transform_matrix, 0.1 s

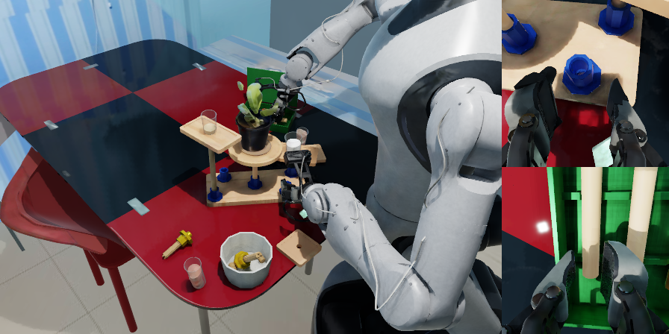R 321 -504 24, 37 -2 -93, -24 -97 -7, 23. L 249 -108 52, 32 -79 -52, -94 -34 -7, 44. Camera 308 780 851, 5 -77 -63, -100 -7 0
right matrix: 0.898 -0.242 0.367 0.321 -0.251 -0.968 -0.024 -0.504 0.361 -0.071 -0.930 0.024; gripper: 0.023
left matrix: 0.114 -0.939 0.323 0.249 -0.508 -0.335 -0.794 -0.108 0.854 -0.073 -0.515 0.052; gripper: 0.044

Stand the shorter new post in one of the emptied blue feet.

right matrix: 0.899 -0.243 0.364 0.317 -0.252 -0.967 -0.023 -0.504 0.357 -0.072 -0.931 0.025; gripper: 0.024
left matrix: 0.114 -0.937 0.330 0.251 -0.501 -0.341 -0.795 -0.109 0.858 -0.075 -0.508 0.054; gripper: 0.045
